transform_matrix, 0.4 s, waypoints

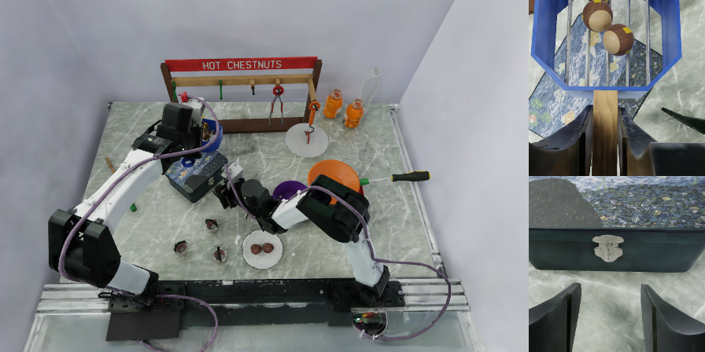R 328 117 58, 67 71 -24, 73 -68 3, 42. L 381 179 204, 73 -15 -67, -20 -98 0, 16. Camera -175 17 953, 52 -4 -85, -2 -100 3
right matrix: 0.144 0.732 0.665 0.328 0.191 -0.680 0.708 0.117 0.971 0.025 -0.238 0.058; gripper: 0.042
left matrix: 0.654 -0.203 0.729 0.381 -0.135 -0.979 -0.151 0.179 0.744 0.000 -0.668 0.204; gripper: 0.016

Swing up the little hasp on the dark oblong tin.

right matrix: 0.136 0.739 0.660 0.328 0.154 -0.673 0.723 0.121 0.979 0.003 -0.205 0.068
left matrix: 0.675 0.267 0.688 0.361 0.159 -0.963 0.218 0.231 0.720 -0.038 -0.693 0.201; gripper: 0.001
